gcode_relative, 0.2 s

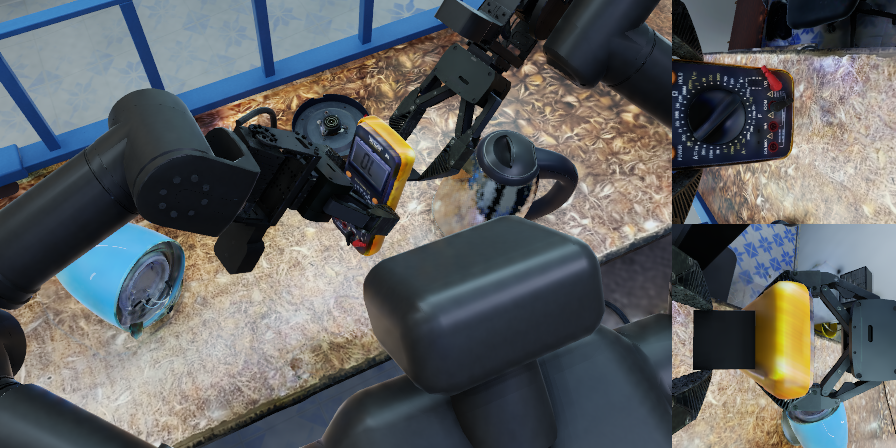R 364 -100 282, -27 68 -68, 95 28 -10, 56. L 348 -52 266, 12 -68 -72, 96 27 -10, 88. Camera -31 147 951, 45 -17 -88, -35 -94 0

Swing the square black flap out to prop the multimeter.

T1 G91 G1 X0.2 Y-0.2 Z-0.5 A0.0 B0.0 C0.0 S14.5
T2 G91 G1 X-0.3 Y-0.6 Z0.1 A-0.1 B-0.1 C0.0 S47.0
